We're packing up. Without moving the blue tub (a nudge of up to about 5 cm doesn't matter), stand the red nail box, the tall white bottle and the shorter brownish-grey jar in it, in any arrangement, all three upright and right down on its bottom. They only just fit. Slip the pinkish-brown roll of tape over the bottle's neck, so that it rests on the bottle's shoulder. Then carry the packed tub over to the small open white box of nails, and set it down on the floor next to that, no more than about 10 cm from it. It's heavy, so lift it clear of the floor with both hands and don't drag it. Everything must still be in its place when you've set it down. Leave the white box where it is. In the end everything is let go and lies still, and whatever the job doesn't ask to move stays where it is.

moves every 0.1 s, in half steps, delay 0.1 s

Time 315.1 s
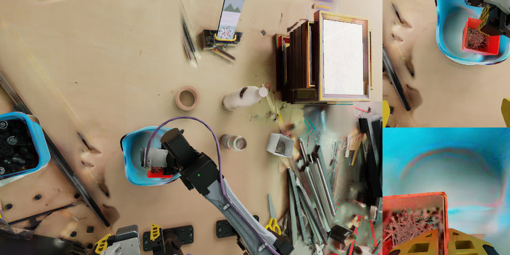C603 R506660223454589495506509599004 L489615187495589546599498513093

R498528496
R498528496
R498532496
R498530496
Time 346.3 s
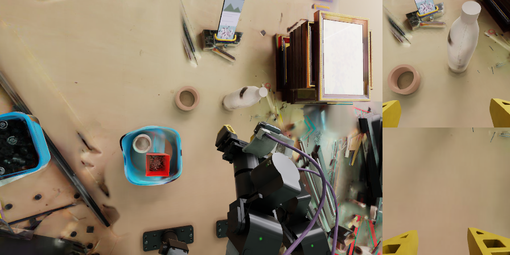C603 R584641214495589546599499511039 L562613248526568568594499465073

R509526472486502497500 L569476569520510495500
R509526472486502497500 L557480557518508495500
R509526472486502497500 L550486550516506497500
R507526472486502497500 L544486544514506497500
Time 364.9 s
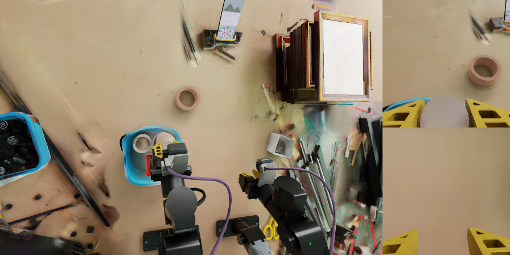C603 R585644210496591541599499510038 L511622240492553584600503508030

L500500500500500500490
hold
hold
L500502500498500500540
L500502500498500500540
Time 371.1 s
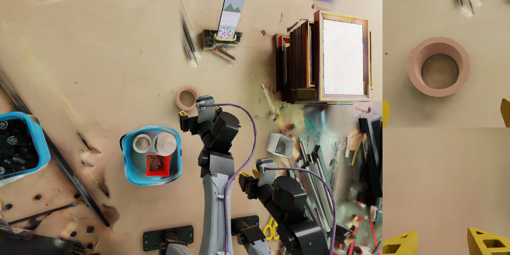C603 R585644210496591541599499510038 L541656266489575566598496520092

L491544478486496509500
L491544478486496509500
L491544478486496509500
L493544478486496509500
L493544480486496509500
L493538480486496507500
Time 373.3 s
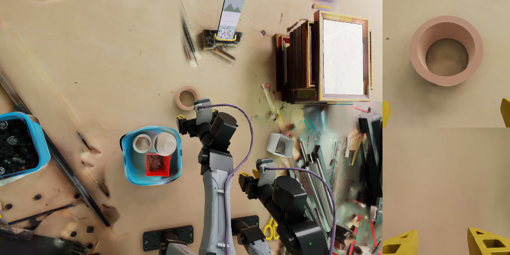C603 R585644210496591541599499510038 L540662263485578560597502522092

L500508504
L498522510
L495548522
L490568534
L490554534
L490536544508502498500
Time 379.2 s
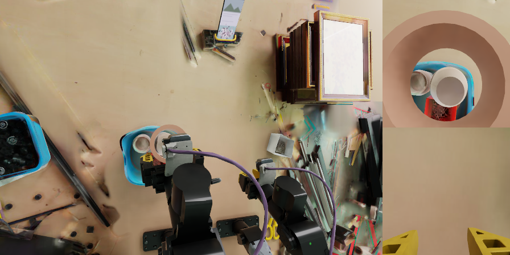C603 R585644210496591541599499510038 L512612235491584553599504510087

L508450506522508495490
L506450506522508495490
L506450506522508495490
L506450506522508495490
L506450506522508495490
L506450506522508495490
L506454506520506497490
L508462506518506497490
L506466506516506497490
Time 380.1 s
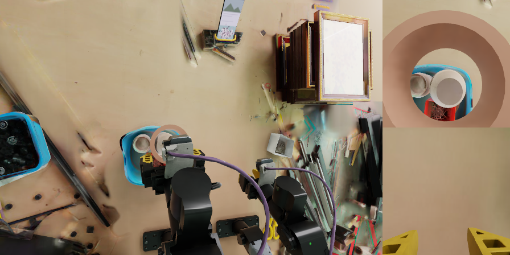C603 R585644210496591541599499510038 L512610235493582556600502510087

L506466504516506497490
L506466504514506499490
L506468502514506499490
L504468502514506499490
L504468504514504499490
L506468504514504497490
L506468502514504497490
L504468502514504497490
L504468502514504497490
L506468504514504497490
L504468502514504497490
L504474500514504497490
L504478498516504497490
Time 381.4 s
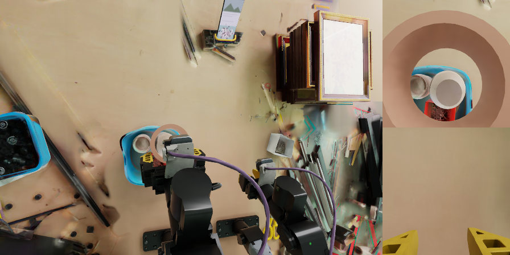C603 R585644210496591541599499510038 L512610235493582557600502509087

L504484496516504499490
L504482496516504499490
L504480498518504499490
L504478502518504499490
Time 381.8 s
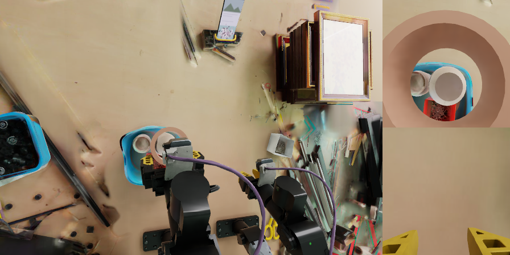C603 R585644210496591541599499510038 L512612233493582557600502509087

L504480500518504499490
L504480502518504499490
L504482500518504499490
L504482500518504499490
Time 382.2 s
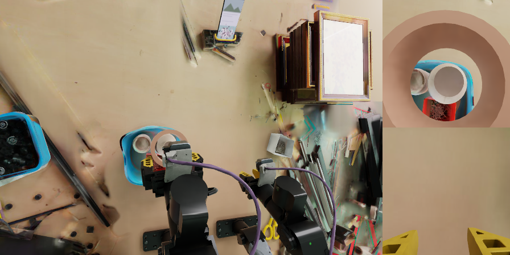C603 R585644210496591541599499510038 L512615232493581558600502509087

L504482502518504499490
L504478504518504499490
L504480506518504499490
L504482508516504499490
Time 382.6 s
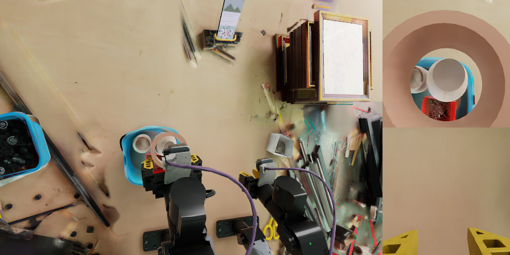C603 R585644210496591541599499510038 L512617230493581558600502509087

L504484508516504499490
L504484510516504499490
L504486510516504499490
L504484510516504499490
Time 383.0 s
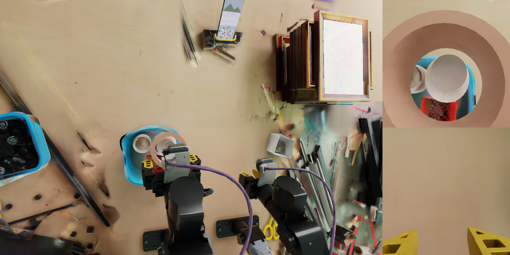C603 R585644210496591541599499510038 L512620230493581558600502509087

L504480510516504499490
L504480510516504499490
L504482510516504499490
L504484510516504499490
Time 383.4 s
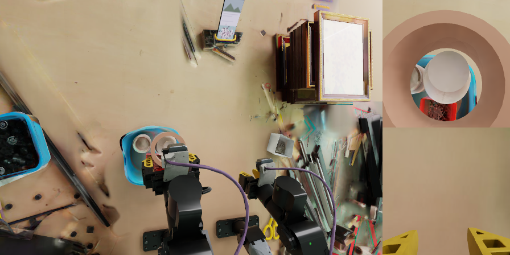C603 R585644210496591541599499510038 L512622230493581559600502509087

L504486510516504499490
L504484510516504499490
L504484510516504499490
L504480510516504499490
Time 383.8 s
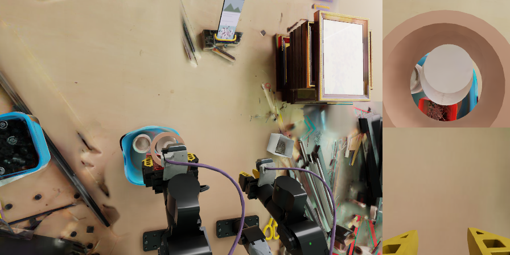C603 R585644210496591541599499510038 L512625230493581559600502509087

L504484510514504499490
L504486508514504499490
L504488508514504499490
L504490508514504499490
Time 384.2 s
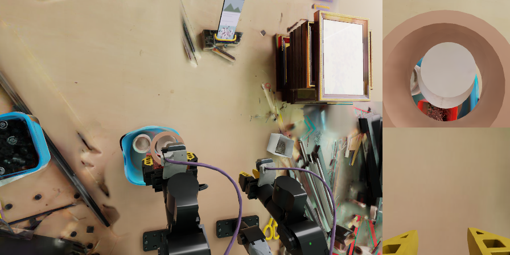C603 R585644210496591541599499510038 L512627231493580560600502509087

L504490508514504499490
L504490508512504499490
L504486506512504499490
L504486506512504499490
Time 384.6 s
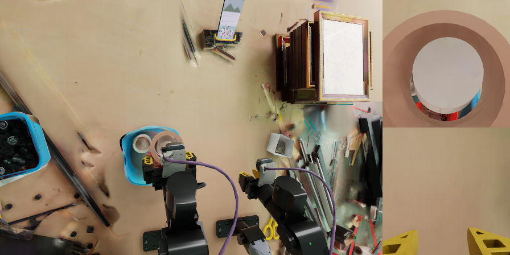C603 R585644210496591541599499510038 L512630231493580560600502509087

L504490506512504499490
L504486506512504499490
L504488506512504499490
L504490506510504498490
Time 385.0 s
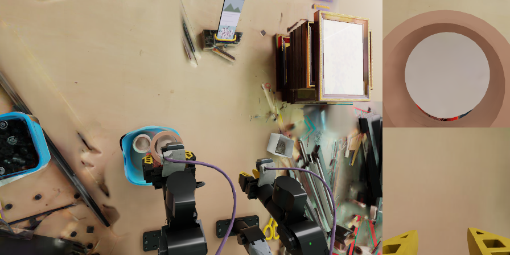C603 R585644210496591541599499510038 L512632231493579561600502509087

L504490504510504498490
L504496504508504498490
L500500500500500500490
hold
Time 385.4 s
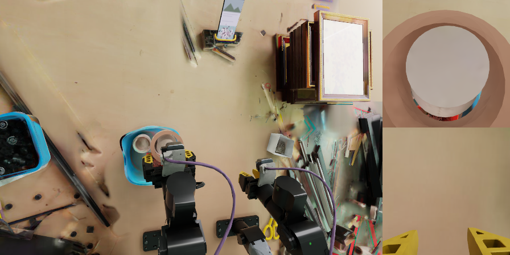C603 R585644210496591541599499510038 L512632231493578562600502509087

hold
hold
L500500500500500500514
L502500500500500500507
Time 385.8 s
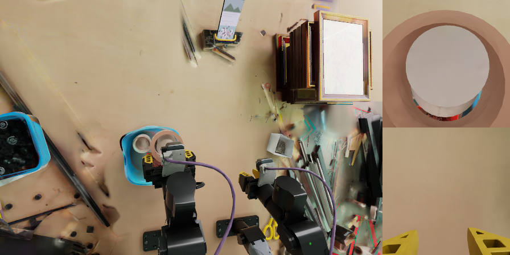C603 R585644210496591541599499510038 L512632231493578562600502509087

L502500500500500500506
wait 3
R482498503 L501498482
R464496504498500504500 L502496462
R437492509496500508500 L501494442
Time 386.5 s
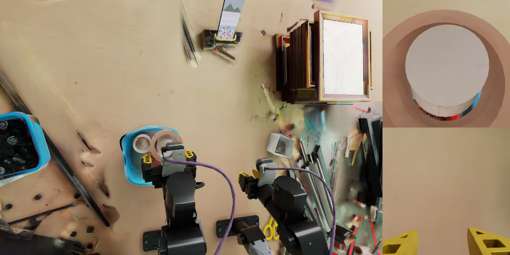C603 R584644210496592540599500511038 L512632231493578562600502509092

R421486516496502510500 L501488430
R411482518496504510500 L499488428500500498500
R441486511496506508500 L501494448
R444488507496508506500 L480504459490500498484
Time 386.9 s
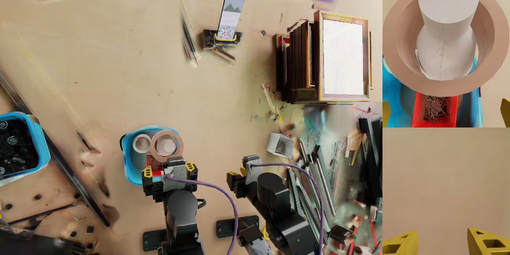C603 R571643212490592537599505515038 L513630222493577563600502509092

R439486509494510508500 L458508466482500495484
R419484512494506508500 L444508465478502493492
R437488509496506506500 L467500476484506493500
R440492507494508506500 L465496488484512491480
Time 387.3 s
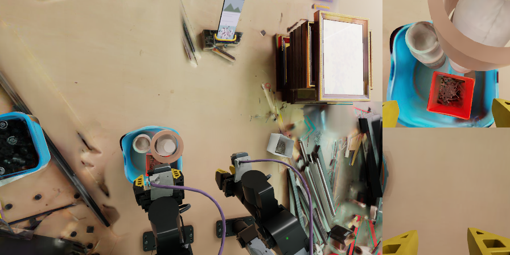C603 R560642214486593535599509514038 L504632216490583555599502515076

R436492507494508508500 L452498494481512489480
R419490512494506510500 L430500497475510487489
R435492509496504508500 L454500496481512489500
R435502511494504508500 L464510496481514489482
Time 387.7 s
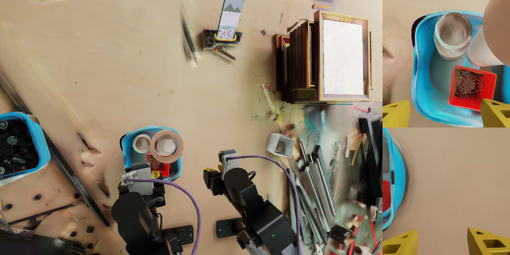C603 R550642216483593533598513512038 L492633216492589546599500517057

R429510515494504508500 L462518496481514487483
R419516518494502510500 L450524502479512487491
R433512513496502508500 L462520500485510489500
R449516516500502508500 L486522503490512490495
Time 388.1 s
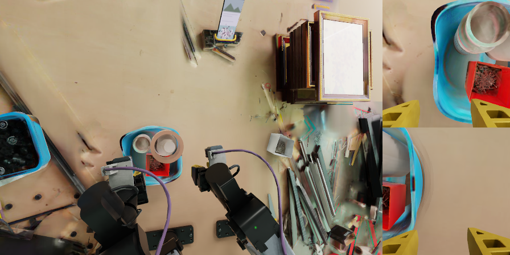C603 R541644218483594529598515511038 L483637216496594535599499515039

R459516520502502508500 L502522508496510492500
R461520520504502508500 L501524512498508492500
R463522518502502508500 L499526512498506492500
R465518514502500508500 L499524514500506492500
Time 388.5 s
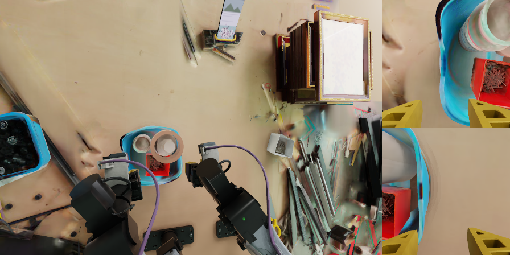C603 R537648220482594528598516510038 L481641216498595530599498513035

R469518511502500506500 L499522514502504494500
R474520509 L501520512502504494500
R476520507 L503522512502504494500
R480524505 L506526510502504494500
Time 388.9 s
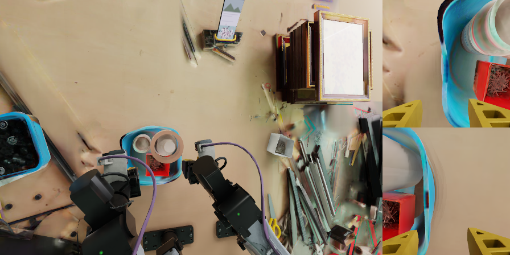C603 R535650222480593530598518510038 L480644217499595530599498513035

R482526503 L508528510502504492500
R484524499 L508522508502504492500
R486522497 L508516508502504494500
R488520495 L508512506502504494500
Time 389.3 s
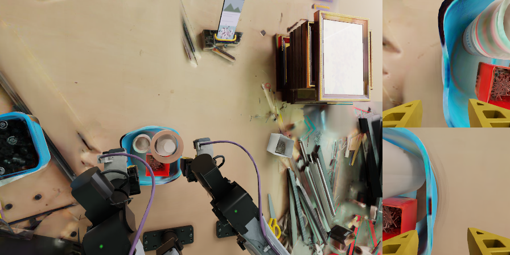C603 R533651223479593531598518510038 L480646218499595530599497513035

R488518493 L510512504502504492500
R488518493 L510510502500504492500
R488518493 L510510502500504492500
R490518494 L510510502500504492500
R490518492 L510510502500504492500
R490518494 L510510502500504492500
R490518492 L510510502500504492500
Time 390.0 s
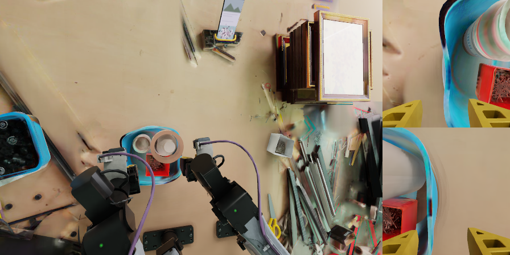C603 R533651223479593531598519510038 L480646218499595530599497513035

R490518492 L510508502500504494500
R490518492 L506504500
R490518494 L504504498
R490518494 L504504498
